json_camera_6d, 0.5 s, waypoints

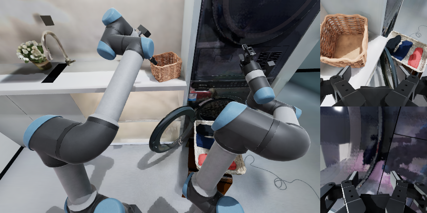R 445 -295 779, -9 -89 45, 23 42 88, 60. L -43 -260 802, 55 36 75, 44 64 -63, 85. Camera 723, -3 -69 -72
{"right": {"position": [0.445, -0.295, 0.779], "rotation": [0.970, -0.177, -0.165, 0.226, 0.423, 0.877], "gripper": 0.060}, "left": {"position": [-0.043, -0.260, 0.802], "rotation": [0.707, -0.681, -0.194, 0.444, 0.640, -0.628], "gripper": 0.085}}

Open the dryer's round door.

{"right": {"position": [0.576, -0.354, 0.745], "rotation": [0.894, -0.310, -0.324, 0.420, 0.329, 0.846], "gripper": 0.085}, "left": {"position": [-0.043, -0.260, 0.802], "rotation": [0.706, -0.681, -0.192, 0.445, 0.638, -0.628], "gripper": 0.085}}
